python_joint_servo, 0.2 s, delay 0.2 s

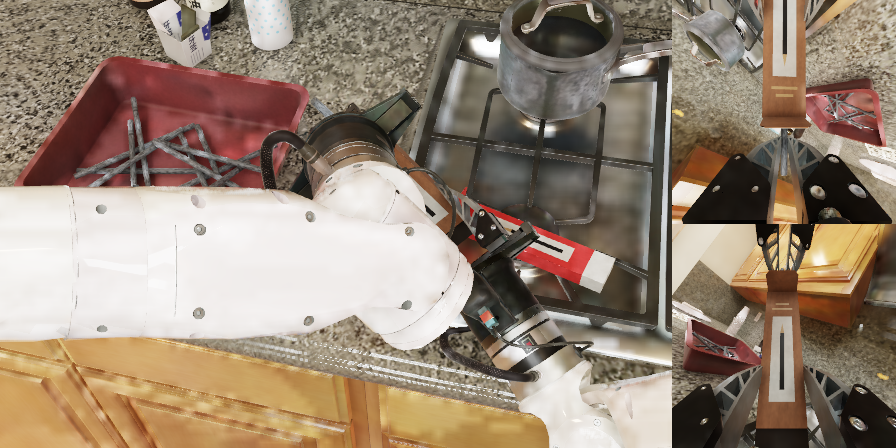R joints 9 -53 -58 -107 35 -33 -73, 534 -31 145, 78 56 26, 37 -76 53, 45. L joints -51 -72 32 -112 1 50 -63, 540 56 267, 85 20 -48, -45 74 -50, 6. Camera -13 -19 839, 60 9 -79, 6 -100 -7
right.servo_j([0.152, -0.930, -1.019, -1.873, 0.608, -0.578, -1.282])
right.gripper.move(0.045)
left.servo_j([-0.888, -1.258, 0.560, -1.946, 0.022, 0.864, -1.108])
left.gripper.move(0.006)

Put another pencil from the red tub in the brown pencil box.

right.gripper.move(0.031)
left.servo_j([-0.870, -1.280, 0.560, -1.941, 0.025, 0.888, -1.102])
left.gripper.move(0.000)
